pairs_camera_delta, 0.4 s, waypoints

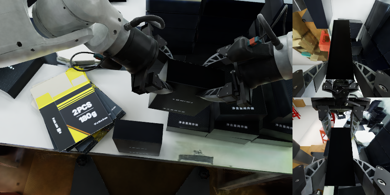R 127 -31 542, -71 22 66, 10 -91 41, 54. L 57 -44 532, 67 36 65, 10 -91 40, 53. Camera 792, 0 -41 -91

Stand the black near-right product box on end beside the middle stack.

R: rotation rx=+0.2 ry=+0.2 rz=-0.3 grip=-40 | L: rotation rx=-0.6 ry=-0.1 rz=+0.0 grip=-34
